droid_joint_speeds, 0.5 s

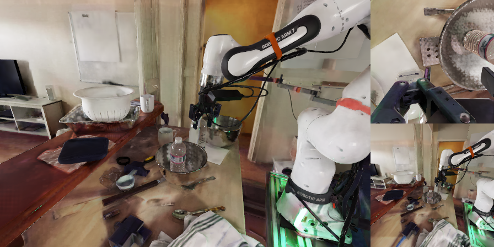R joints 11 -30 -16 -151 -10 128 38, 403 -33 230, 11 1 -99, 58 81 7, 70. Camera 208 626 522, 35 -86 -38, -92 -40 4

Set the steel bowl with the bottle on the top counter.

[0.03, 0.06, -0.19, -0.20, 0.04, 0.34, -0.16, 0.44]
